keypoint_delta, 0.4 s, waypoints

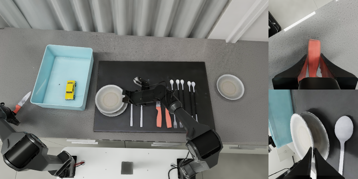R -14 859 293, -74 66 7, 66 75 -11, 4. L -547 869 208, -17 98 4, -84 -17 51, 24. Camera 921, 3 93 38, 100 -3 0

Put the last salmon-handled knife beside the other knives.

R499500500504505499499498500 L486543504543509461504495485
